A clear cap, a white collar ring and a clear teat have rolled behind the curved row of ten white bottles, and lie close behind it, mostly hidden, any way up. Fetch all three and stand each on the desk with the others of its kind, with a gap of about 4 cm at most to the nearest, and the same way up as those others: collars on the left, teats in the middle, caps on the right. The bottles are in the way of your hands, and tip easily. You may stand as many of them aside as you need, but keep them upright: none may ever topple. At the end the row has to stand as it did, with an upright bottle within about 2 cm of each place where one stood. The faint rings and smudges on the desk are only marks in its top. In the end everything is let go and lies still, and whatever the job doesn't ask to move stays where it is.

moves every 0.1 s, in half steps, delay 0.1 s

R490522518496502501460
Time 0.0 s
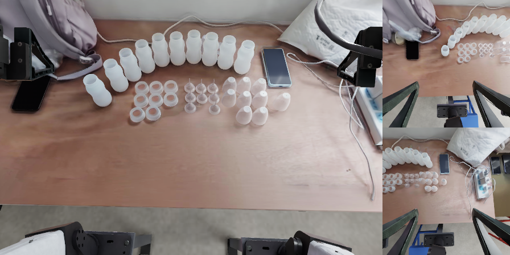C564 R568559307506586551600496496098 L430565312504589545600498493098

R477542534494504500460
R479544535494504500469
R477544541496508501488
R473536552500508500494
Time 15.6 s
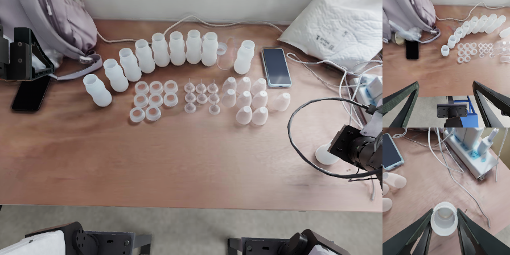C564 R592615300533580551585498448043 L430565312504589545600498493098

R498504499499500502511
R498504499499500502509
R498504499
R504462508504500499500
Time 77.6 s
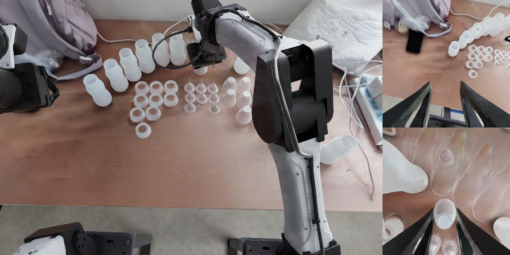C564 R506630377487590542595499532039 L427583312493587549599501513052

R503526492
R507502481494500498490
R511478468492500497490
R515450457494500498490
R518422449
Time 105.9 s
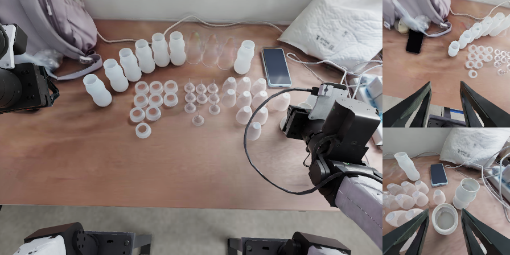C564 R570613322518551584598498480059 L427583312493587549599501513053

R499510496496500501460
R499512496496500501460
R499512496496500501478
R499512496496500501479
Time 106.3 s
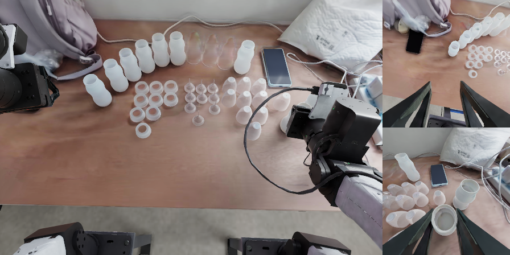C564 R570613322518551584598498480040 L427583312493587549599501513053

R499512496496500501479
R499512496
R499512496
R499512496
R499512496
R501466504504500499490
R502420511511500498490
R497388514513498498490
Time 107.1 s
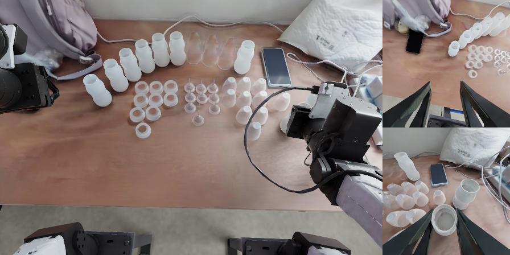C564 R570612322518553583598498480040 L427583312493587549599501513053

R493364521516496497490
R468390531509484499490
R444422540502472501490
R444456531499474502490
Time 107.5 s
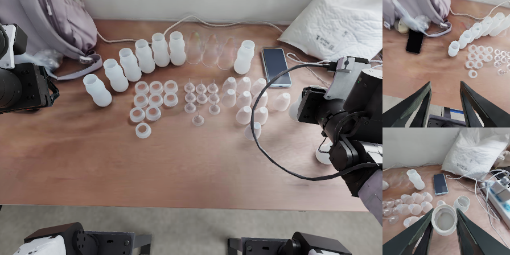C564 R569596325516551585599498483040 L427583312493587549599501513053

R438478538499470502490
R431486546502468501490
R421486557502462501490
R419484561504460501490
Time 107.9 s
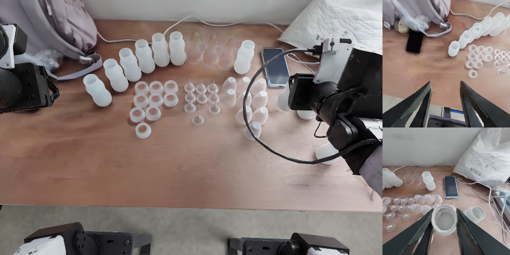C564 R558594333501554584600499500040 L427583312493587549599501513053

R419478563506460500490
R419480563506460500490
R417480562508460501490
R417480562508460501490
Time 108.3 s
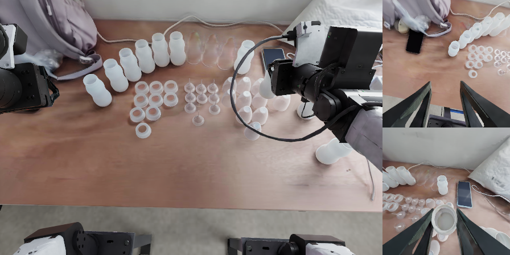C564 R548594343485554583598499519040 L427583312493587549599501513053

R417480562508458501490
R415482561506458500490
R414486559506458500490
R414490552504458501490
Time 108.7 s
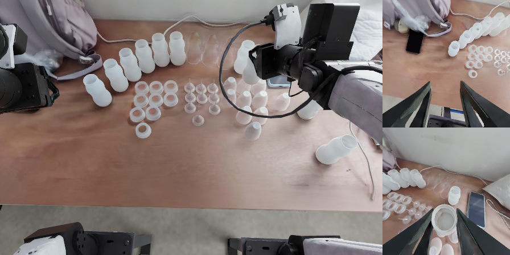C564 R538593353471553580594499535040 L427583312493587549599501513053

R414492551504458501490
R416490553504458501490
R415488555506458502490
R413486554506458502490
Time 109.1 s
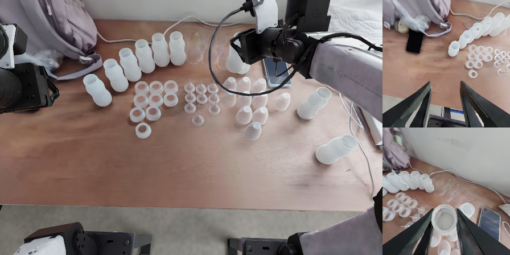C564 R526592364455553572584499554040 L427583312493587549599501513053

R412488552506458502490
R413488550508458503490
R414488551508458501490
R414490551508458501490
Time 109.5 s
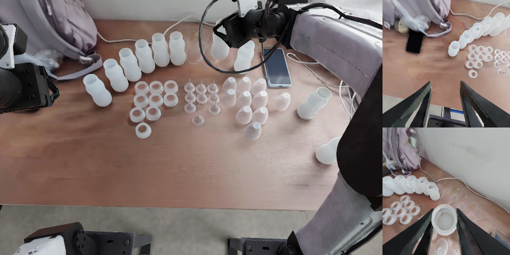C564 R516592373443552564574499567040 L427583312493587549599501513053

R413490550508458501490
R413492550508458503490
R412492552509458503490
R431494535509466503490
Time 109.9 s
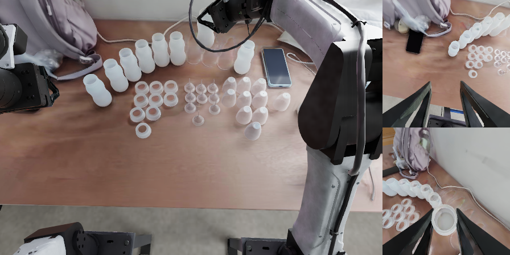C564 R504591385431552551559498581040 L427583312493587549599501513053

R454526509503478503490
R472554490494486500490
R479566486489490500490
R483582488490494499490
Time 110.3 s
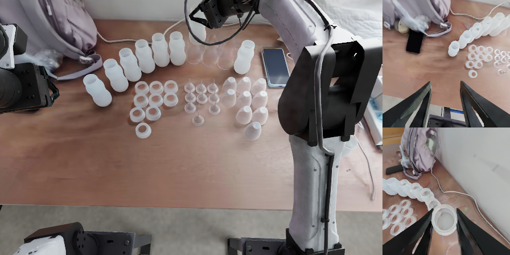C564 R501594387428551547553496585040 L427583312493587549599501513053

R488588487490498499490
R488578487490500499490
R489564490492500499490
R487550493
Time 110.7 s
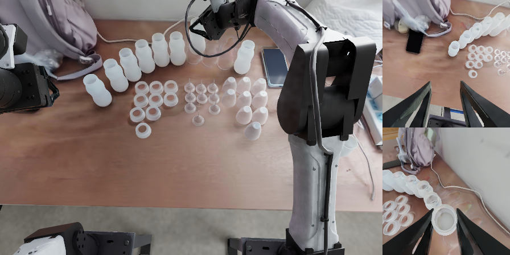C564 R501603387428552546552497585040 L427583312493587549599501513053

R487548493496498501490
R487550493
R488552492494500500490
R490556492494500500490
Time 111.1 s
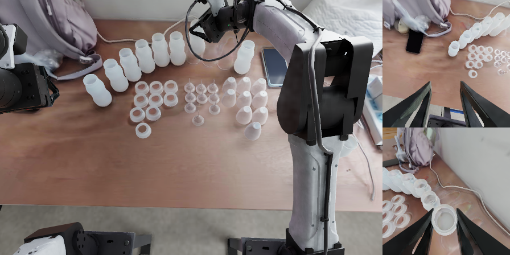C564 R501605387428551547552495585040 L427583312493587549599501513053

R491556490492500499490
R490550492492498499490
R490544492492498499490
R490538492494500500490
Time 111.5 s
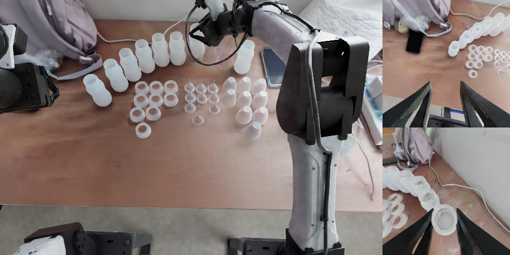C564 R501609387428551547552496585040 L427583312493587549599501513053

R490530492494500500490
R491528490494500500490
R489526490494500500490
R489528490494500500490
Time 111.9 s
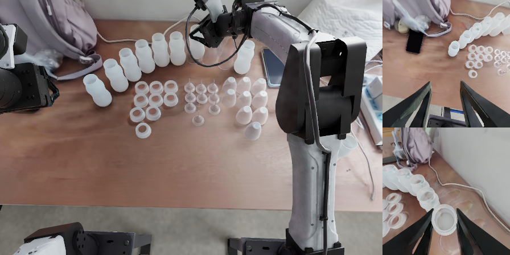C564 R501610387428551547552496585040 L427583312493587549599501513053

R491522490494498500490
R492514493
R493510495
R497508497
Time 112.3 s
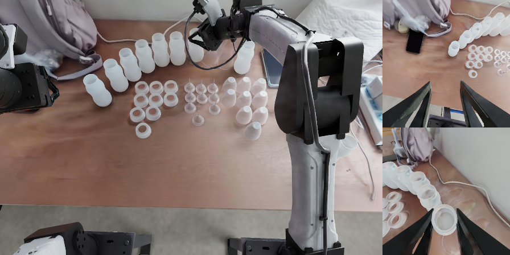C564 R500612387428552546552497585040 L427583312493587549599501513053

R499506497
hold
hold
hold
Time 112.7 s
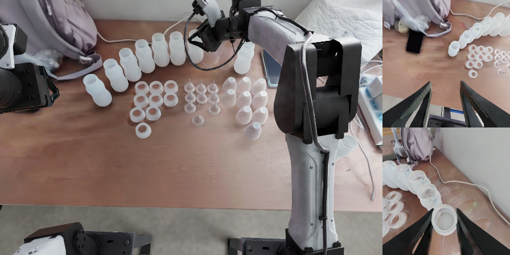C564 R499613386428552545552497586040 L427583312493587549599501513053

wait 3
R496500505
R495502509497502501490
R495502509
R495500507
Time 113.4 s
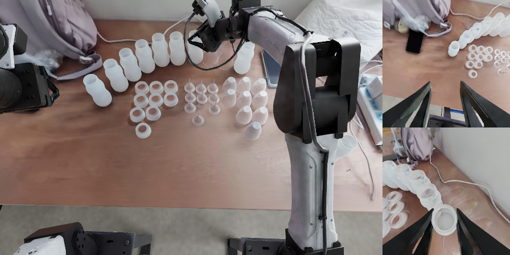C564 R499613387428552545552499585040 L427583312493587549599501513053

R495500502503500499520
R496498501503500499520
R496500501503500499515
hold
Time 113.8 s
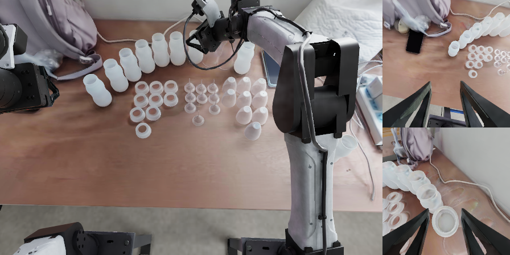C564 R499613386427552545552499585058 L427583312493587549599501513053

R500458506506500500500
R500416513513500500500
R509386510513506500500
R518366510515510499500
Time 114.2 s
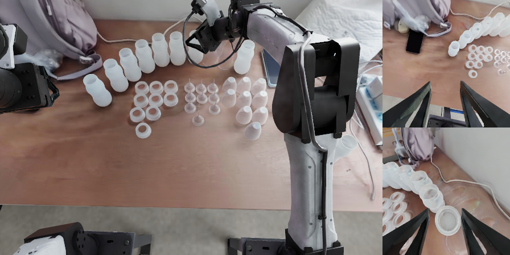C564 R499610386427553544552501585058 L427583312493587549599501513053

R544394488507520498500
R566402481508530496500
R576416470505534498500
R592436468505540498500
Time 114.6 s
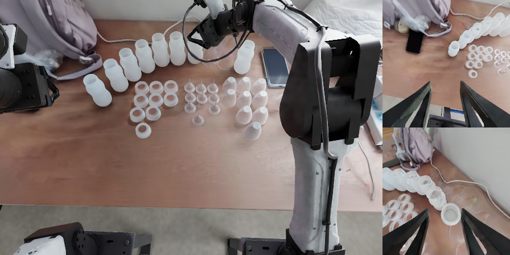C564 R502605382431556546557503582058 L427583312493587549599501513053

R600456467503542497500
R597464464504542495500
R597456466508542496500
R597448464510544495500
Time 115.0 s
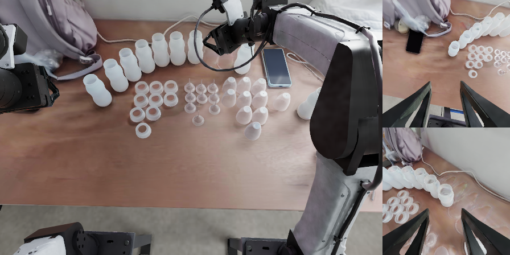C564 R515604374443559557573504569058 L427583312493587549599501513053

R592444468512542496500
R593446469512542496500
R595452465511544498500
R592456467510542497500
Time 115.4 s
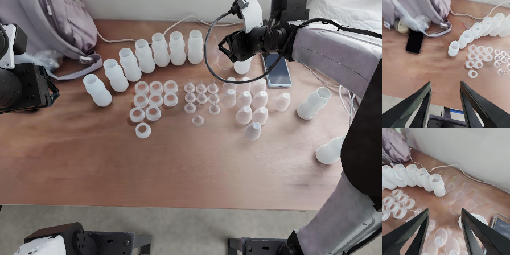C564 R527602368455559567584503554058 L427583312493587549599501513053

R595456465510542497500
R595456463512544496500
R591456464512540496500
R594458463512542496500
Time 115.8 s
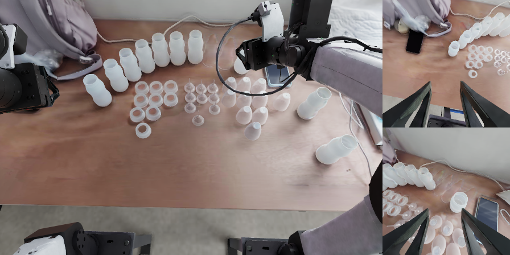C564 R539601361468559574593502538058 L427583312493587549599501513053

R597458460512542496500
R592462460510542495500
R593464458510542495500
R594466457508542496500
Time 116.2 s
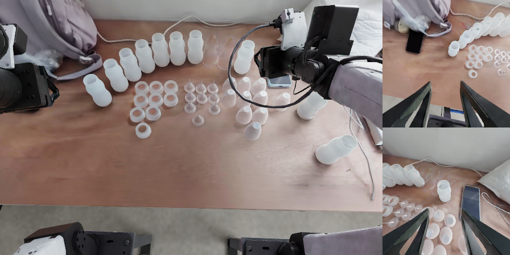C564 R550600354482559579598501521058 L427583312493587549599501513053

R592468454506540496500
R592468454506542496500
R593474448506542496500
R588478448504542495500
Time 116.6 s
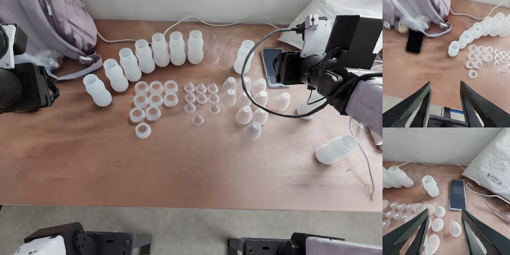C564 R561599348495559580600501506058 L427583312493587549599501513053

R591478447504542495500
R593476446505542493500
R589476446506540494500
R583480451505538493500
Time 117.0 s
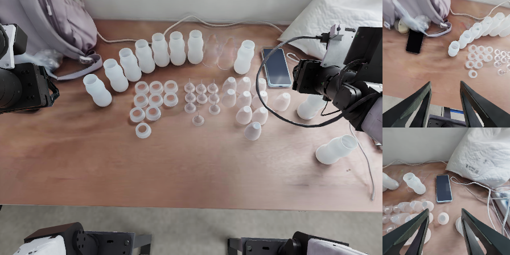C564 R574599339512560579599500485058 L427583312493587549599501513053

R573484456502534494500
R567488460502532494500
R552484467504526495500
R537492479501518496500
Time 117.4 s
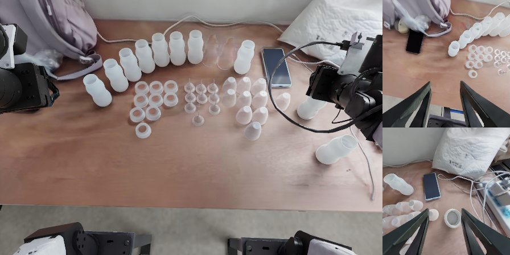C564 R582600335522562576596499473058 L427583312493587549599501513053

R525498488499512496500
R522502491499508497500
R522508493497508497500
R519512494496506499500
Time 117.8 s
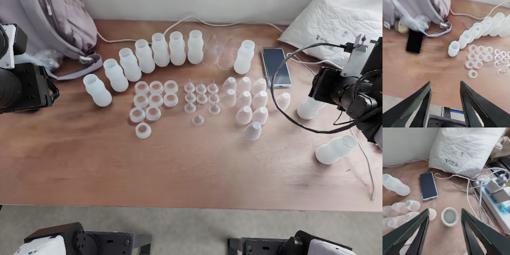C564 R583602334523563575596500471058 L427583312493587549599501513053

R518512496496506499500
R518510496497506497500
R518506496499506497500
R518498496501506496500
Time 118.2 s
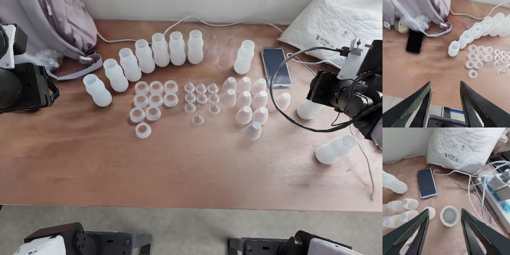C564 R583605334522566572596500471058 L427583312493587549599501513053

R518492496501506496500
R518490496501506496500
R518490496501506496500
R518488496504506495500
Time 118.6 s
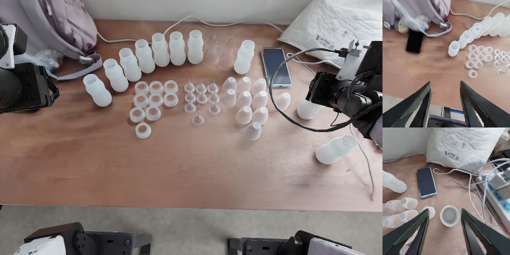C564 R584606334522566572596500471058 L427583312493587549599501513053

R515488499504504495500
R511488500
R506490500
R504490499
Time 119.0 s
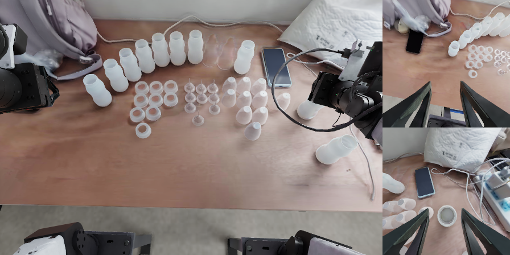C564 R585606334524566571595499469058 L427583312493587549599501513053

R502490501
R501492498
R500494500
hold
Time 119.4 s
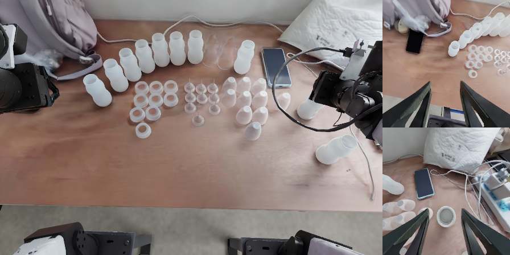C564 R585604334525565572595499469058 L427583312493587549599501513053

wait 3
R501530498490500503500
R501558496483500505500
R501574496478500507500
R499580496476500508500
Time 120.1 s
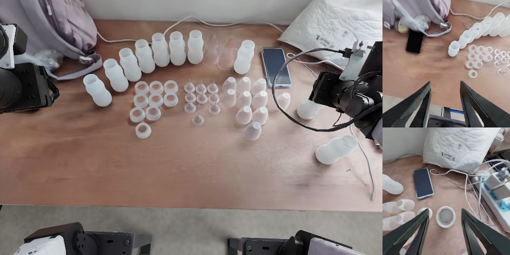C564 R586609334524568569595498469058 L427583312493587549599501513053

R498562495483500507500
R499544497487500506500
R499532497490500503500
R499526497492500504500
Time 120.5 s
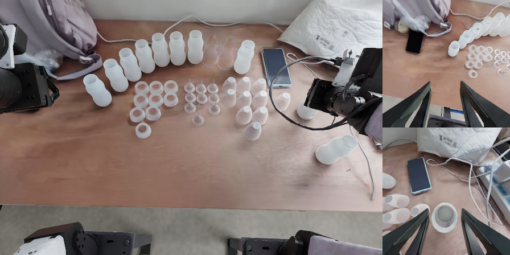C564 R586614334523572566595498469058 L427583312493587549599501513053

R498518499495500502500
R498514499
R498514499495500502460
R498514499495500502460
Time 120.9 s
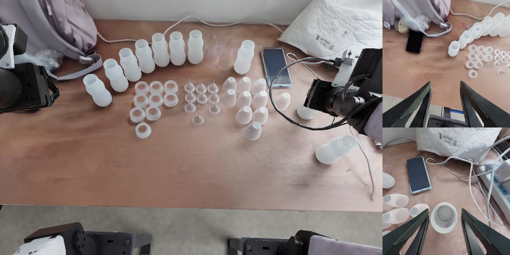C564 R586614334523572566595498469042 L427583312493587549599501513053

R498514499495500502476
R498514499495500502476
R498514499495500502476
R498514499
R498512499
R498512499
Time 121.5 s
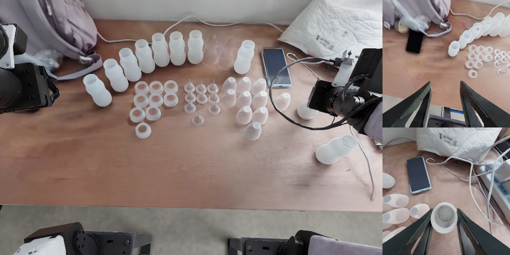C564 R586614334523572565595498469042 L427583312493587549599501513053

R499512497
R501470504503500499490
R502430511510500497490
R501396515512500496490
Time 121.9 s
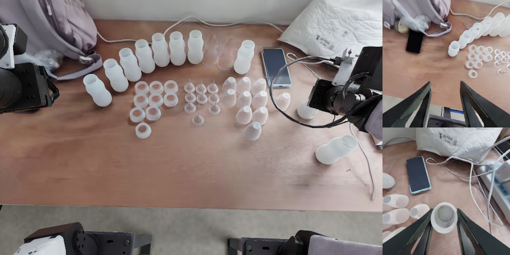C564 R586614334522575563595498469042 L427583312493587549599501513053

R499368521517498495490
R478346533524492493490
R457342538524486493490
R430376541519478494490
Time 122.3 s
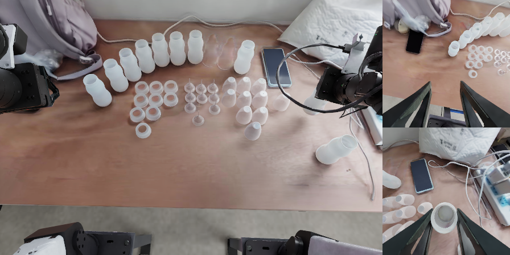C564 R584602335520576561596498471042 L427583312493587549599501513053

R419406544516474497490
R418428539511474498490
R418438539511474500490
R415444542511472500490
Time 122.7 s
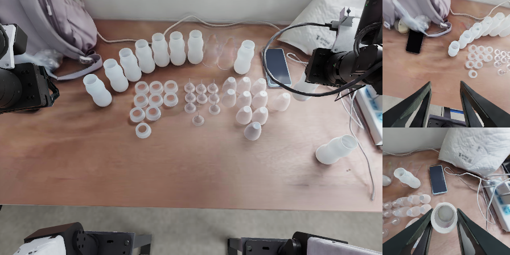C564 R571595340512576564599498484042 L427583312493587549599501513053

R410446540511470500490
R429448532513476500490
R429446534515476501490
R422444536512474502490
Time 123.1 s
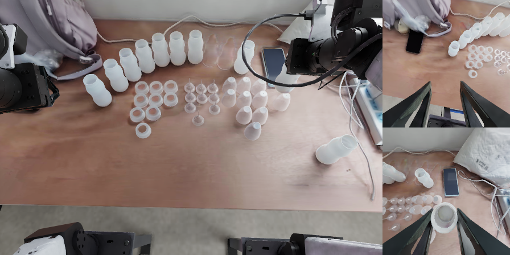C564 R560593344505576564600498495042 L427583312493587549599501513053

R408442540512468502490
R427446532514474503490
R427446532514474503490
R420446535514472503490
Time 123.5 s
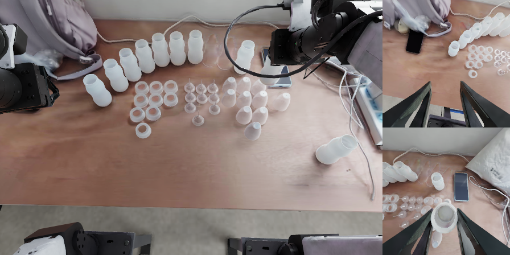C564 R550590349498577564600498506042 L427583312493587549599501513053

R404444543513468505490
R426450531511474504490
R427452532513474505490
R423452539513470505490
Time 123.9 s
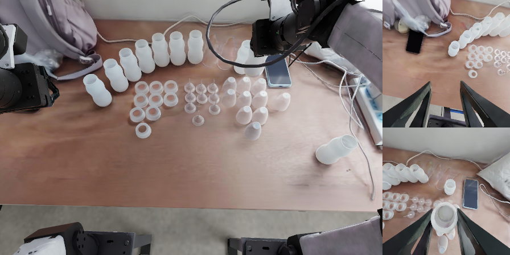C564 R539589354490576564598499517042 L427583312493587549599501513053

R408450546513464505490
R425456533511470504490
R429460539513470505490
R428462547513466505490
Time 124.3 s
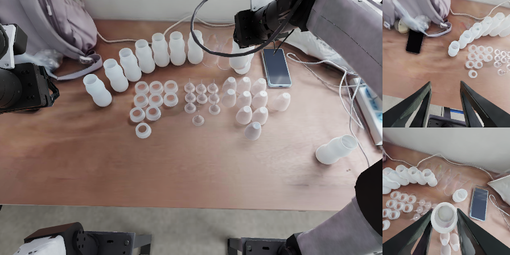C564 R529588360481576562596499530042 L427583312493587549599501513053

R417466560513462505490
R431468539511468504490
R452474547513470505490
R469476559514472507490
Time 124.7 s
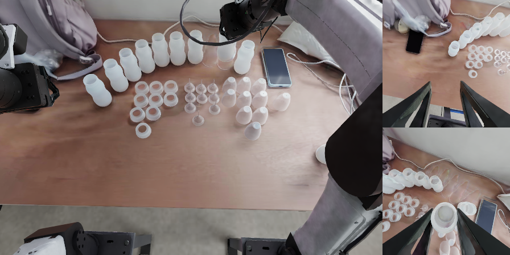C564 R521590369473576558590499543042 L427583312493587549599501513053

R475484576514470507490
R482486551511476506490
R483490554513476505490
R476484562515472505490
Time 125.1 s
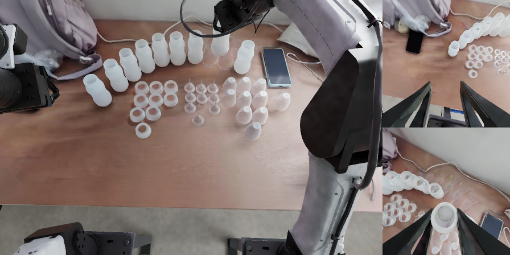C564 R518595379466576555585500552042 L427583312493587549599501513053

R474480563517472506490
R479510535509478505490
R483528507505484504490
R484520497503488503490
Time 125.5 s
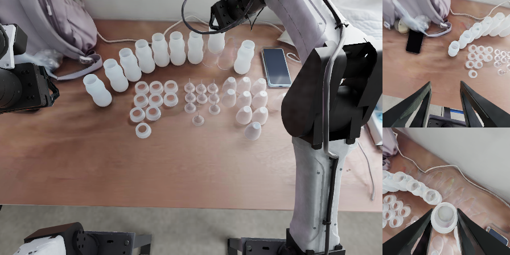C564 R516601386461576553580500560042 L427583312493587549599501513053

R484526492504492501490
R482518496509496503490
R481512493508496503490
R485492495509496503490
